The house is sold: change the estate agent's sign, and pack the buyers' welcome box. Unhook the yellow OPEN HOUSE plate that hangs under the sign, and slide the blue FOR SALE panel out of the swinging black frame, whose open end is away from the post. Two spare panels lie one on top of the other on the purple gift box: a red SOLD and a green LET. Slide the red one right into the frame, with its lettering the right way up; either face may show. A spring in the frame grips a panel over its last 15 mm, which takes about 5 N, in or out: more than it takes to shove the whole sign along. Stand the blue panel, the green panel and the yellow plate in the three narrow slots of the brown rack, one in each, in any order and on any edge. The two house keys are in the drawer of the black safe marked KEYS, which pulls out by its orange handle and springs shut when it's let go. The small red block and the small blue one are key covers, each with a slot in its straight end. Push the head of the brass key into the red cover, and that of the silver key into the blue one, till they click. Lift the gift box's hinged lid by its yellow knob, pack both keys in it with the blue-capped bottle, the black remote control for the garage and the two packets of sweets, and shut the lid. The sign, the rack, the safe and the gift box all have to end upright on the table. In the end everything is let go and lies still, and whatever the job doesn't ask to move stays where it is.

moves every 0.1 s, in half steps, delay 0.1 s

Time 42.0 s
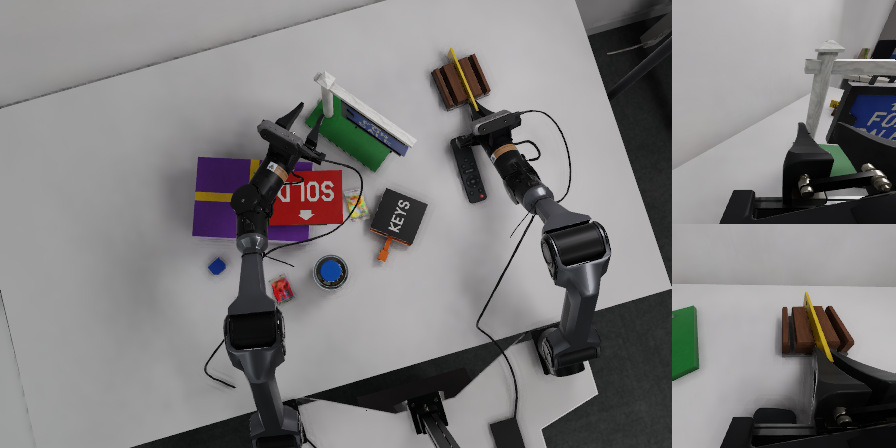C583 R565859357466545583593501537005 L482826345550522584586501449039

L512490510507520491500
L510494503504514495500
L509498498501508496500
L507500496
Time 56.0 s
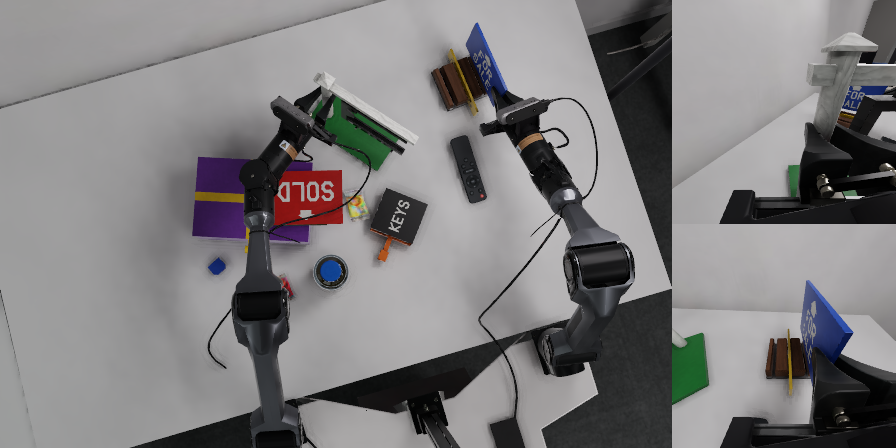C583 R574839360464537586592501538006 L489827355557516580582500442021

hold
hold
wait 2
R499510502502502499495
R499520504
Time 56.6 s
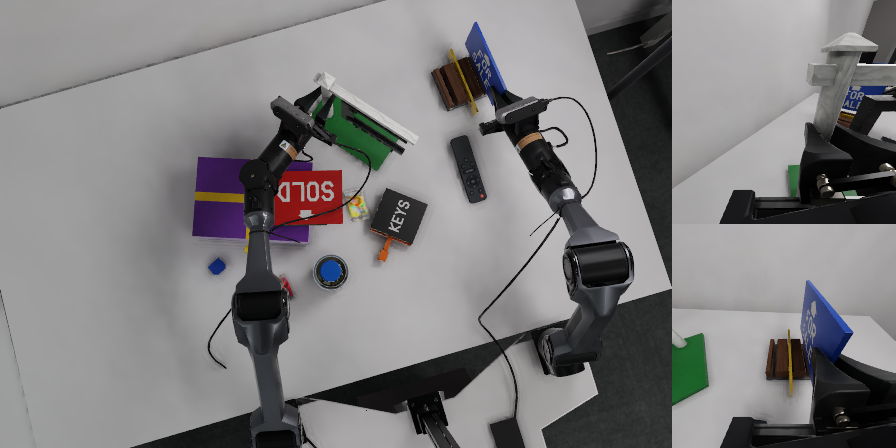C583 R573839360464536586592500538006 L489827355557516580582500442021

R499516504
R500510500
R501512498
R501518498
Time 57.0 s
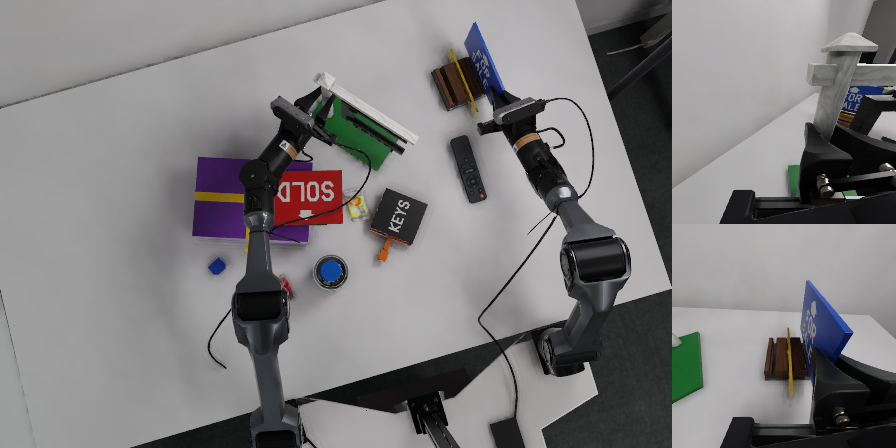C583 R573841361465536587593499538006 L489827355557516580582500442021

R501526498
R501528496
R501526496
R499524496
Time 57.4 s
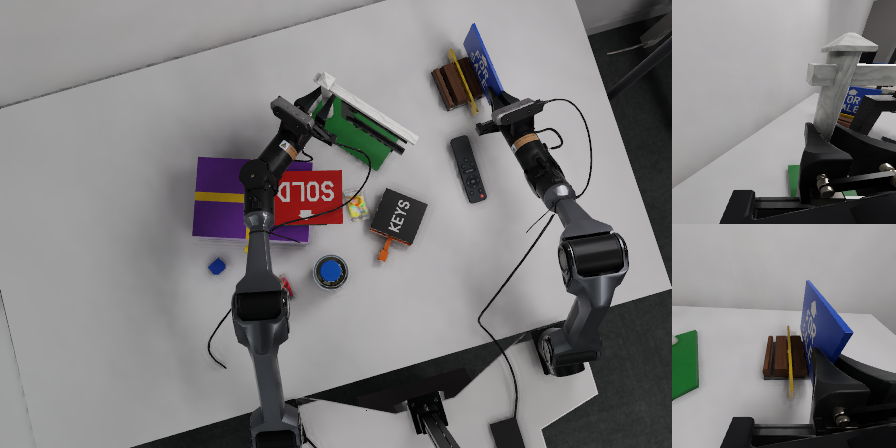C583 R573844362465535587593499538006 L489827355557516580582500442021

R500524494
R502524494
R502524494
R502520494
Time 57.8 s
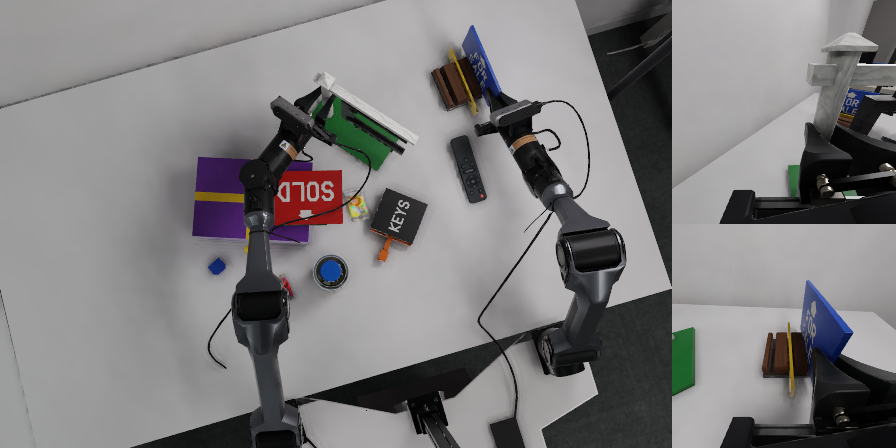C583 R573847362465535587593499538006 L489827355557516580582500442021

R502514492
R502510492
R502508494
R502508494
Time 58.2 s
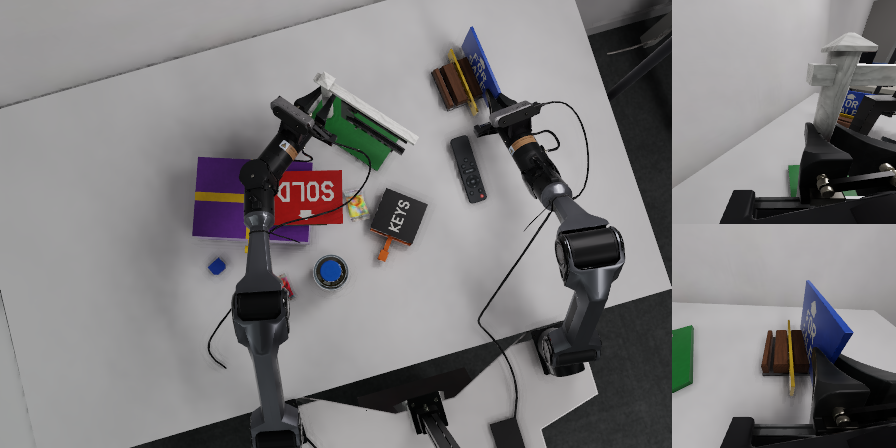C583 R573848361465535587593499538006 L489827355557516580582500442021

R502508494
R502506494
R501504496
hold
hold
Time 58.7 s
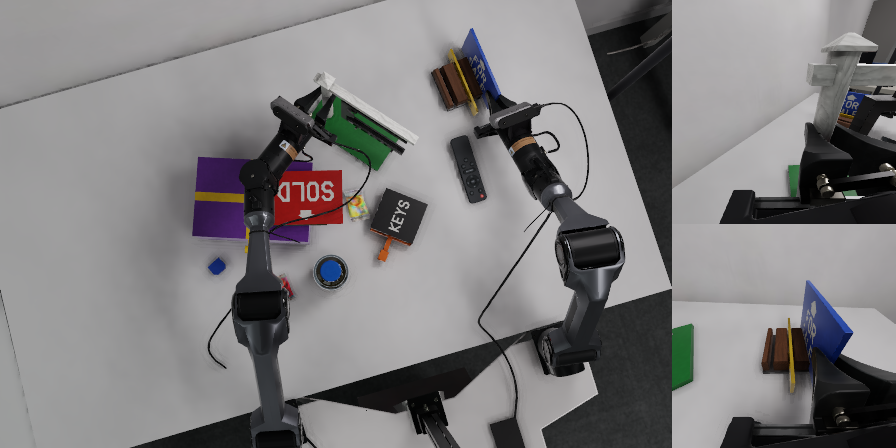C583 R573849361465536587593499538006 L489827355557516580582500442021

hold
R500500500500500500515
R500500500500500500515
R500500500500500500511
hold
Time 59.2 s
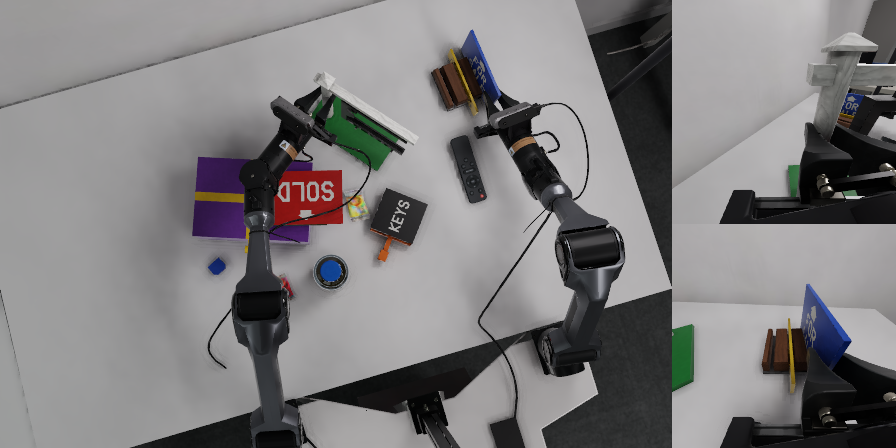C583 R573848361465535587593500538019 L489827355557516580582500442021

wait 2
R510492472
R522484446
R525478443
R502484442509490492500
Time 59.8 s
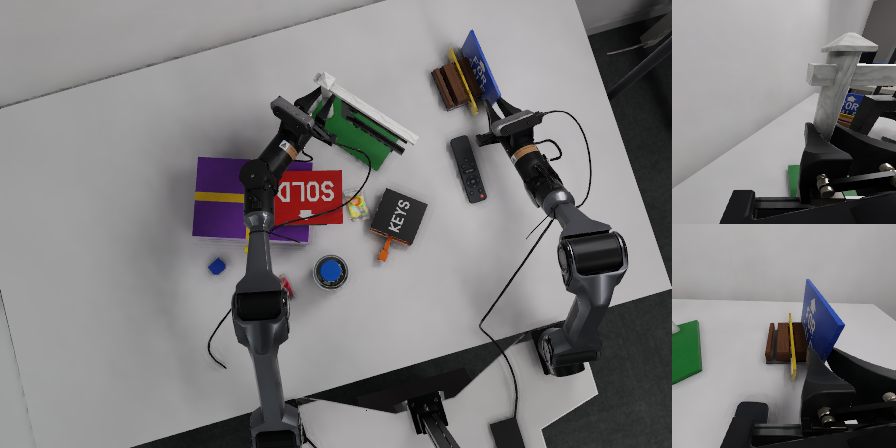C583 R575848354465537586593501537019 L489827355557516580582500442021

R478496440513482485500
R474500453513482485500
R456500456514476481500
R441500458517472478500
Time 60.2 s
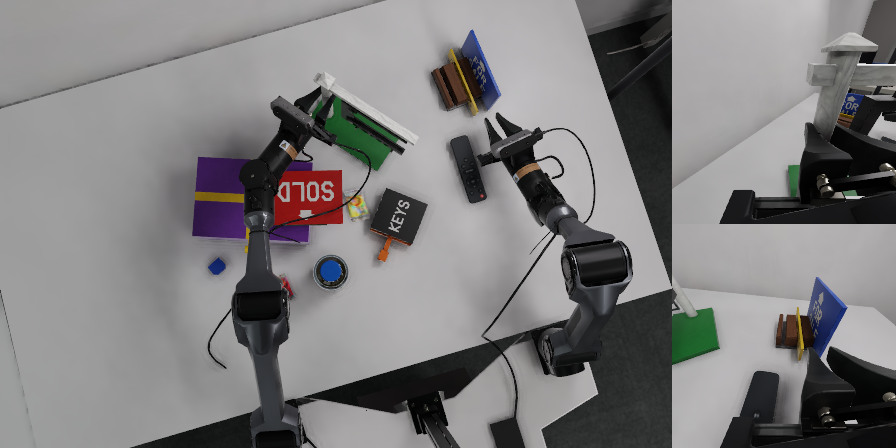C583 R572849346461536585589492545019 L489827355557516580582500442021

R430494453520466473500
R429488451521464471500
R433480452521464471500
R433474452522464473500
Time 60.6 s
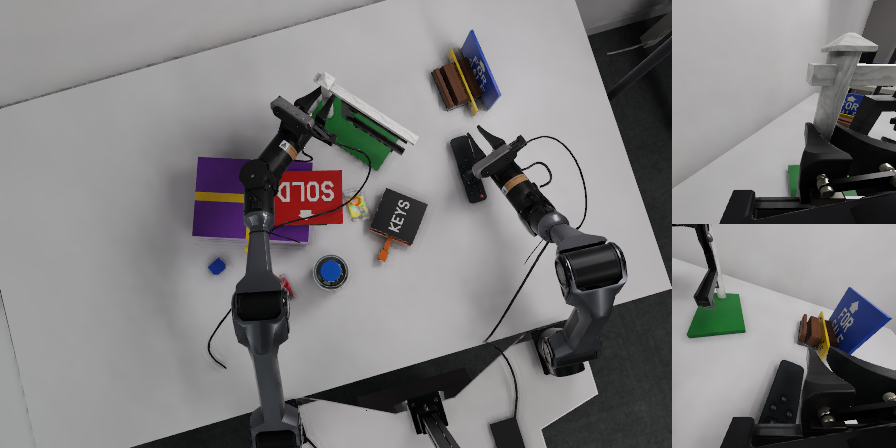C583 R561849338450535580577474559019 L489827355557516580582500442021

R435470452522462473500
R435470452522462473500
R436472453522464473500
R436476453521466471500
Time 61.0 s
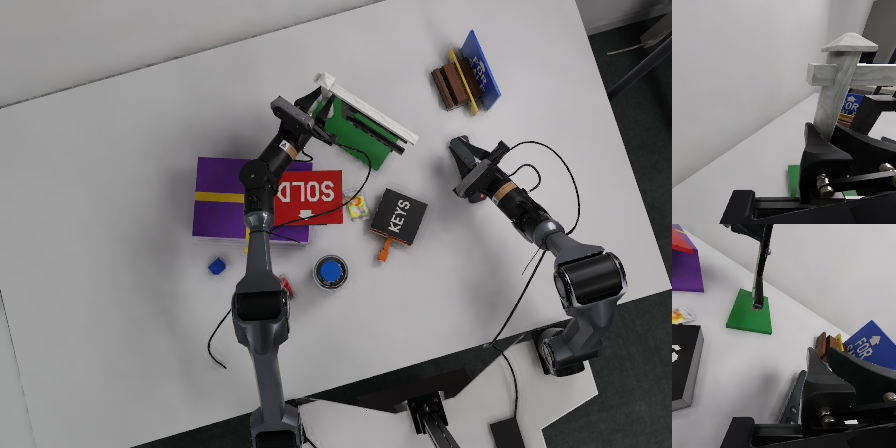C583 R552844331440533573561459568019 L489827355557516580582500442021

R438480455521466471508
R438482455521466469508
R437484459523466471513
R436482463525466472509
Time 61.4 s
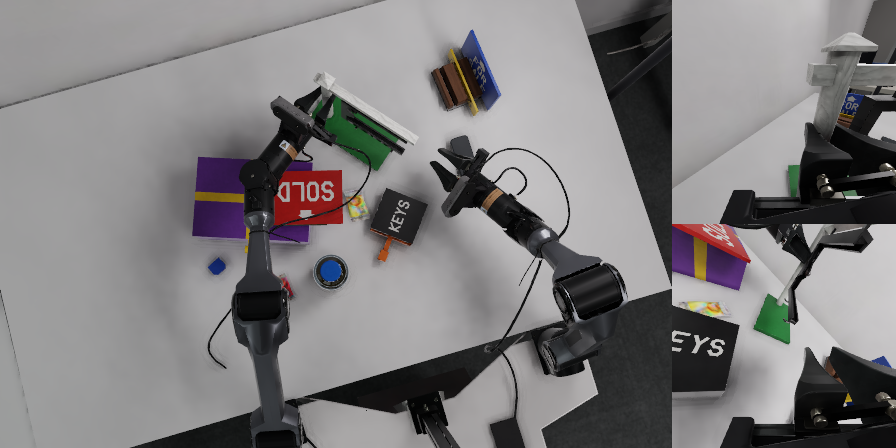C583 R541841323431535563537441572031 L489827355557516580582500442021

R433482466527468472505
R431482466527468472500
R429486465526468474500
R428488467528468475500
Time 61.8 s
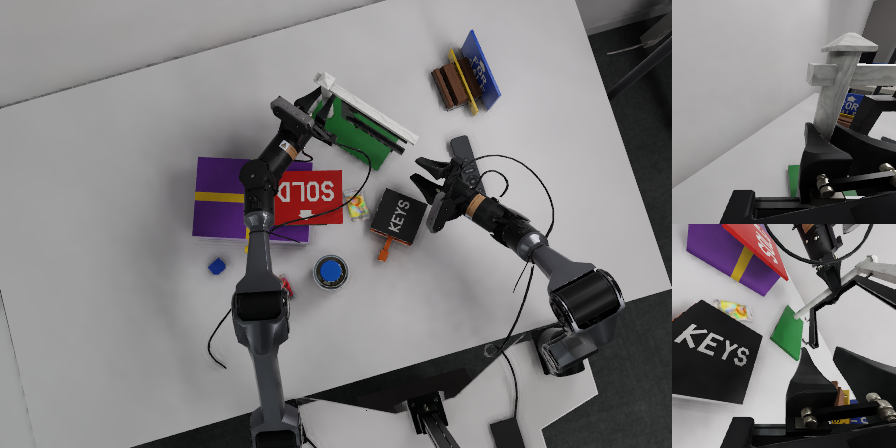C583 R529840316425538555513428568035 L489827355557516580582500442021

R424492466529466477500
R424494466529466477500
R425502464529466477500
R427510465527468477500
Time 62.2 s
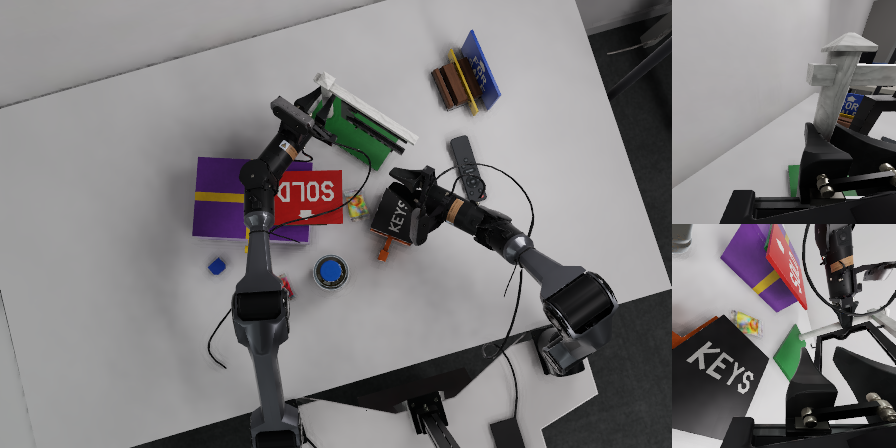C583 R517838310419538546492417555035 L489827355557516580582500442021

R431512466529470479500
R440510470526472482500
R456508479521478485500
R465506484520482487500
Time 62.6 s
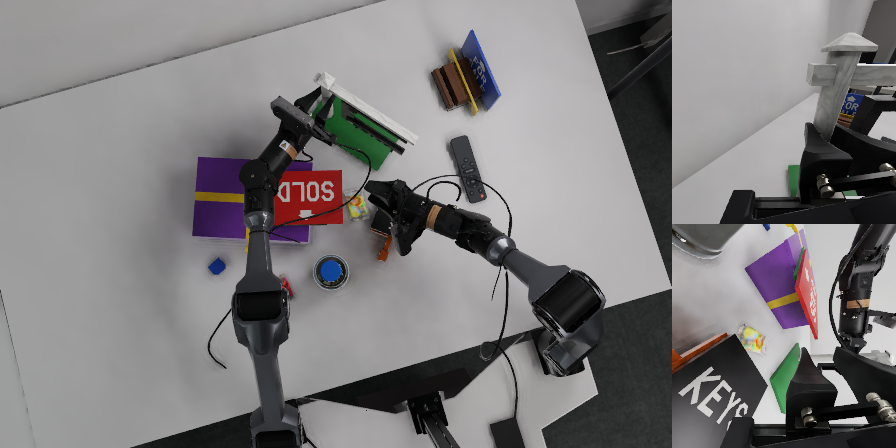C583 R507839304416539538477411540035 L489827355557516580582500442021

R471504485520484487500
R472502488518486488500
R477502492515488490500
R476498491520484487500
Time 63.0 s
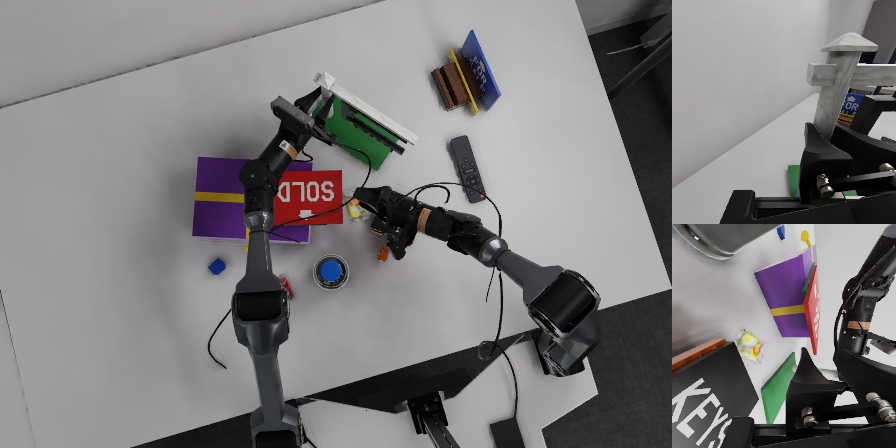C583 R502838302415540534469409528035 L489827355557516580582500442021

R474492490529478485500
R479494492522484488500
R488500497512490493500
R496504501504498495500
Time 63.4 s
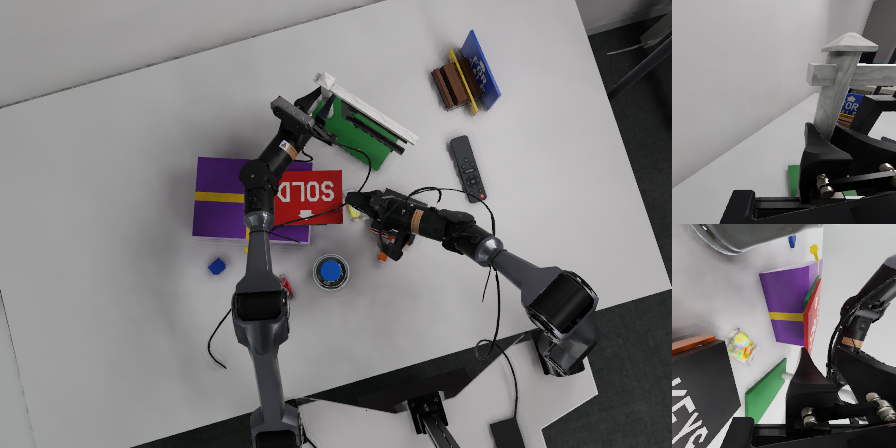C583 R499837300414540531462408514035 L489827355557516580582500442021

R499504504
R499504504
R499504504
R497502503
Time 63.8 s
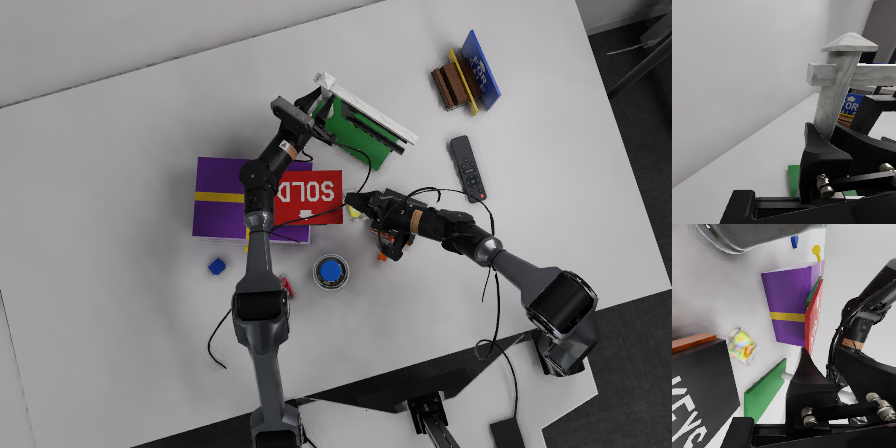C583 R499837300414541531462409514035 L489827355557516580582500442021

hold
hold
hold
hold
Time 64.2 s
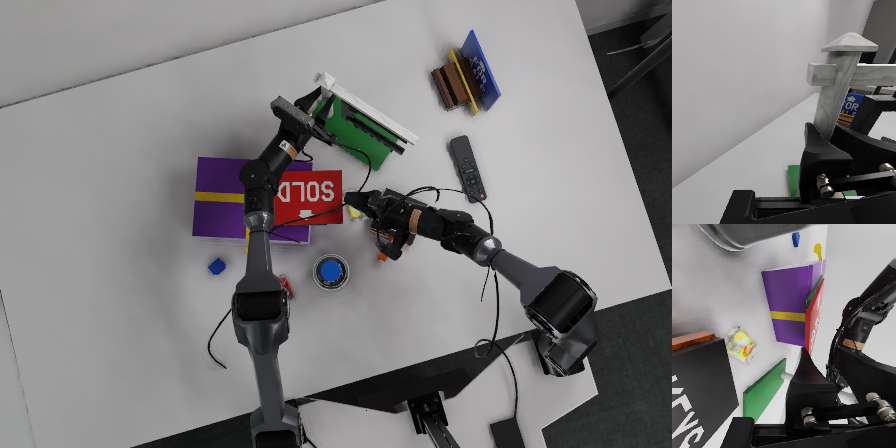C583 R499837301414541531461409513035 L489827355557516580582500442021

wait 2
R480512503
R459526507499500502500
R447530512
R446528516
R465514513501500502492
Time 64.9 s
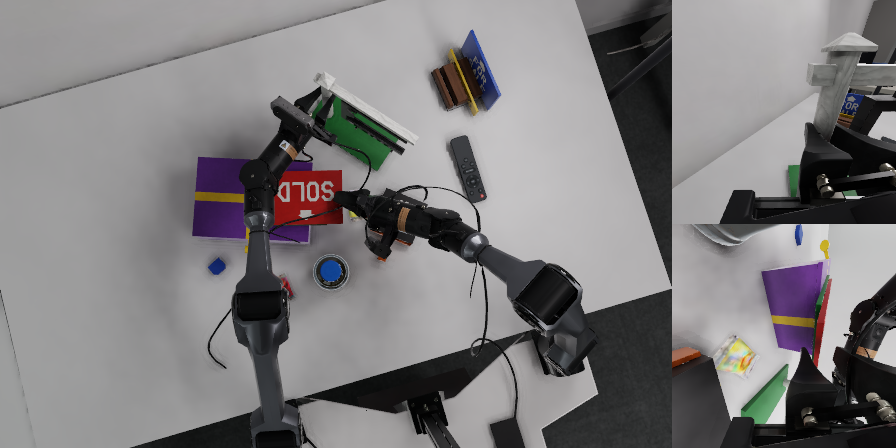C583 R491842301414541530461409514035 L489827355557516580582500442021

R485504510501500502492
R498498506
R501496504
R501494504
